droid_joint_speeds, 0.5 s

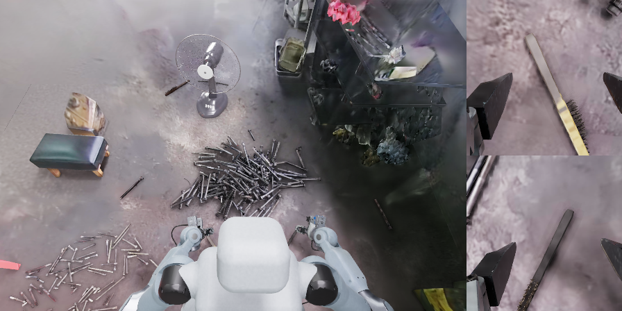R joints -93 42 28 111 76 -41 27, 317 -338 150, 39 10 -92, -14 -98 -17, 77. L joints 85 -55 -13 -117 -83 41 -54, 298 205 146, 32 -10 -94, 18 -97 16, 77. Camera -87 37 1600, 52 1 -85, 0 -100 -1

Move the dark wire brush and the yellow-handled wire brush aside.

[1.00, -0.18, -0.88, -0.55, 1.33, 0.00, 0.82, 0.39, -0.67, 0.01, 0.25, 0.61, -1.23, 0.01, -0.69, 0.39]
